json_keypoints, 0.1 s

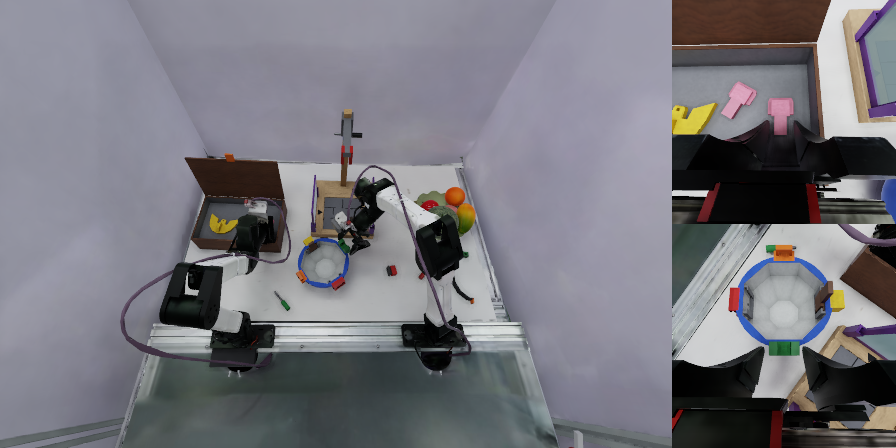R 277 -25 122, -44 64 -63, 83 56 0, 65. L 371 267 65, 87 -6 -49, -7 -100 1, 41. Camera -132 25 973, 50 -2 -87, -1 -100 2
{"right": {"points": [329.2, -102.3, 197.8, 241.4, -48.9, 122.6, 312.0, -1.3, 122.3]}, "left": {"points": [266.8, 274.9, 123.7, 368.8, 236.8, 64.7, 373.1, 297.8, 64.4]}}

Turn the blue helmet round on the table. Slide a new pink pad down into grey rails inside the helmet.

{"right": {"points": [329.5, -99.2, 194.2, 242.4, -47.9, 116.7, 313.6, -0.5, 115.3]}, "left": {"points": [265.2, 275.6, 121.8, 366.4, 237.6, 61.2, 370.6, 299.0, 61.1]}}
